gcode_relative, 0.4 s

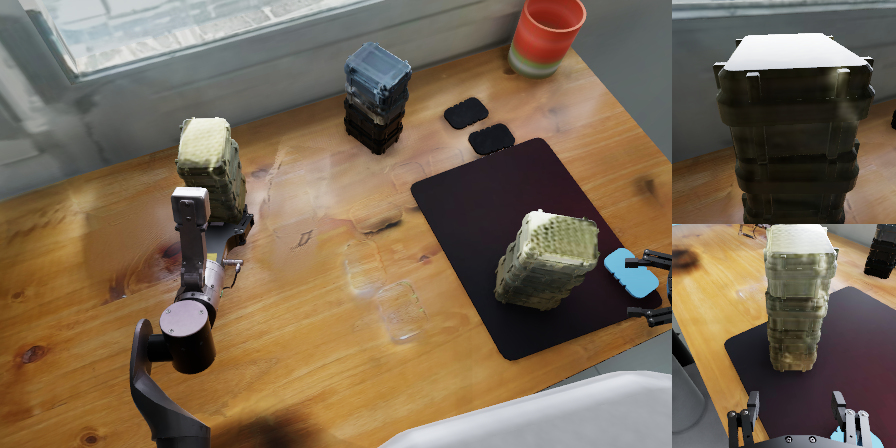R 243 -418 83, 45 79 -42, 87 -50 -1, 69. L 573 117 29, 88 -30 -37, -33 -94 0, 62. Camera 110 73 799, 44 -14 -88, -31 -95 0

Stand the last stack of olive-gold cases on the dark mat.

T1 G91 G1 X0.0 Y0.0 Z0.0 A0.0 B0.0 C0.0 S70.6
T2 G91 G1 X-13.4 Y-48.8 Z-0.2 A0.0 B0.1 C-5.9 S21.2
